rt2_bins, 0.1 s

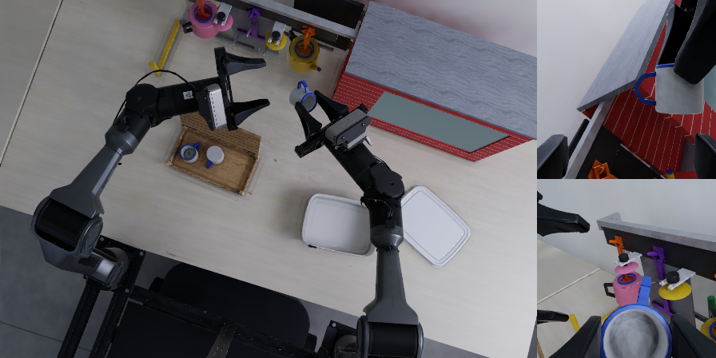R 451 -19 316, 54 83 -15, 80 -56 -22, 40. L 450 81 332, 54 -84 -9, -64 -34 -69, 76. Camera 180 -35 1232, 12 4 -99, 34 -94 0

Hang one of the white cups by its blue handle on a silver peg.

0 131 134 129 128 129 127 180 128 128 128 128 128 128 61
